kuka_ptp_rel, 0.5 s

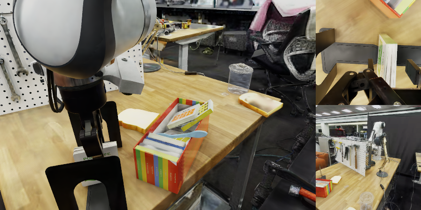R joints 62 38 -21 -112 19 146 -35, 467 389 100, 1 -4 -100, -88 48 -3, 54. Camera 125 516 393, 66 -57 -49, -67 -74 -3

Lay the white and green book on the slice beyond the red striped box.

PTP_REL {A1 0.32, A2 0.01, A3 -0.30, A4 -0.01, A5 0.39, A6 -0.05, A7 -0.39}
GRIP(54.7)
